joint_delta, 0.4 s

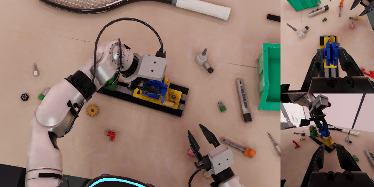R joints 14 -49 11 -19 38 -13 20, 253 -120 99, 75 65 -7, 66 -76 2, 29. L joints -84 32 -67 43 -37 15 -68, 347 -9 103, -5 -70 -71, -100 7 0, 33. Camera 81 -19 936, 27 6 -96, 22 -98 0

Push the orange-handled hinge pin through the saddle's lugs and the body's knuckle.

R500500500500500500500499 L506489497517507483503467
